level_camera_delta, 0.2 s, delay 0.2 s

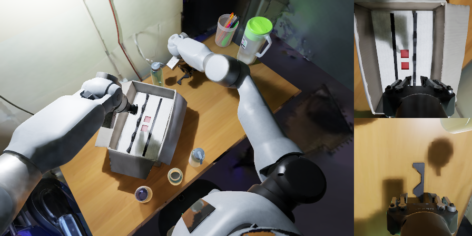R 63 936 689, 18 97 18, -72 1 69, 52. L -188 722 334, 6 96 26, -97 -1 24, 23. Camera 963, 0 92 39, 100 0 0

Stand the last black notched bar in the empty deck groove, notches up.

R500510502500500500499 L500500500500500500501
